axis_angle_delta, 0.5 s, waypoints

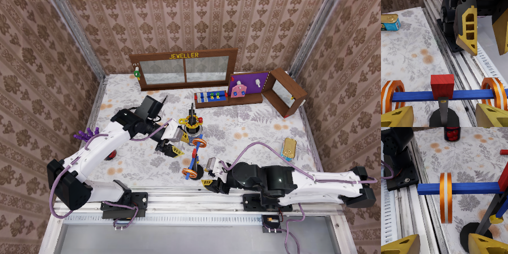R 52 -45 214, 25 85 -47, 96 -29 -2, 36. L 147 36 257, -28 -83 -49, -95 31 1, 46. Camera -172 -22 947, 50 4 -86, 2 -100 -4

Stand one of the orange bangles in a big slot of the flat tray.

right position: 0.9 1.8 -0.5; rotation: -0.51 -0.35 -0.78 1.2; gripper: 3.6
left position: -0.4 -1.8 -1.2; rotation: -0.09 -0.87 0.49 0.9; gripper: 4.6
